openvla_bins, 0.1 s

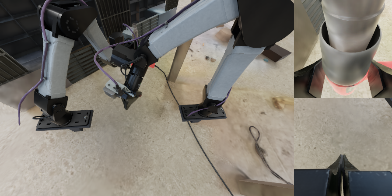R -88 40 454, -42 89 19, -85 -46 26, 0. L -81 -337 715, 44 -67 59, 89 41 -19, 70. Camera 572, 4 -53 -85

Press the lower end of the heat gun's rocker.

128 128 128 128 128 128 0 128 128 128 128 128 128 86
